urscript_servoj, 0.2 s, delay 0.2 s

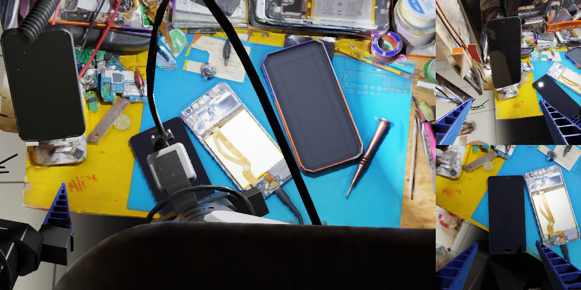R joints -28 -17 70 -107 -3 83 -35, 237 33 60, 38 19 -90, 43 -90 -1, 90. L joints 48 17 -11 -141 10 29 94, 249 223 177, 81 -11 -58, -16 -99 -2, 103. Camera 131 -1 952, 21 0 -98, 2 -100 0
servoj([-0.4842, -0.2975, 1.2184, -1.8757, -0.0482, 1.4490, -0.6040]) # right
rq_move(32) # right
servoj([0.8426, 0.3036, -0.1965, -2.4616, 0.1788, 0.5080, 1.6393]) # left
rq_move(0) # left

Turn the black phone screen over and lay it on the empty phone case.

servoj([-0.5253, -0.2632, 1.2311, -1.7313, -0.0683, 1.3571, -0.5958]) # right
rq_move(37) # right
